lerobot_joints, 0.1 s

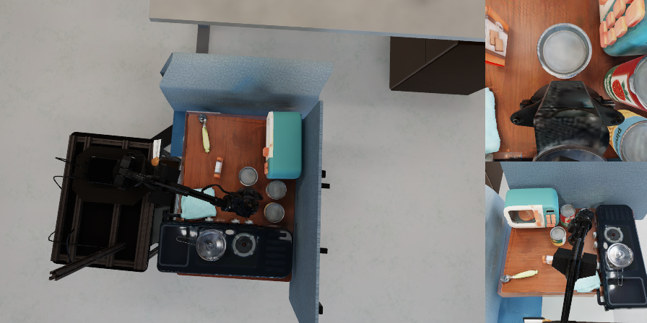R joints -10 37 -12 23 69 -113, 410 -18 37, -1 34 -94, 100 4 1, 35. Camera 388 -19 1152, -1 10 -100, 99 11 0
{"j1.pos": -10.4, "j2.pos": 37.3, "j3.pos": -11.6, "j4.pos": 23.4, "j5.pos": 69.2, "j6.pos": -113.0, "grip.pos": 70}

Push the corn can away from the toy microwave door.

{"j1.pos": -9.7, "j2.pos": 37.5, "j3.pos": -11.9, "j4.pos": 23.4, "j5.pos": 69.8, "j6.pos": -112.1, "grip.pos": 72}
